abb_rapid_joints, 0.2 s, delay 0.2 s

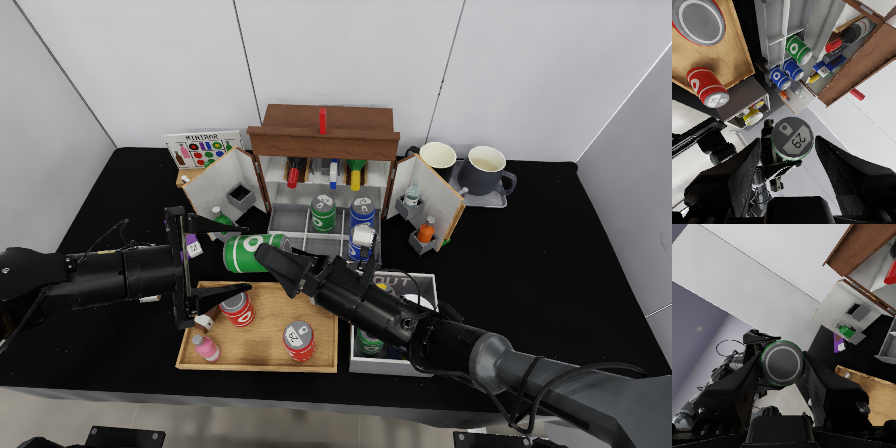R joints 46 88 -35 -21 -54 74, 247 35 243, 46 88 11, 49 -15 -86, 50. L joints -18 61 -42 -72 46 -47, 238 85 242, 40 -82 -40, 78 7 62, 69. Camera 21 -49 638, 57 1 -82, 2 -100 0
T_ROB_R: MoveAbsJ [46.0,87.6,-34.6,-20.9,-54.5,73.7], vmax, fine, tool0;
T_ROB_R: g_MoveTo 49.8;
T_ROB_L: MoveAbsJ [-17.8,60.7,-42.2,-72.5,45.9,-47.2], vmax, fine, tool0;
T_ROB_L: g_MoveTo 68.9;

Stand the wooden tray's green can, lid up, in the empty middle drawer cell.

T_ROB_R: g_MoveTo 43.1;
T_ROB_L: MoveAbsJ [-19.0,62.3,-42.7,-72.7,43.5,-46.1], vmax, fine, tool0;
T_ROB_L: g_MoveTo 64.5;
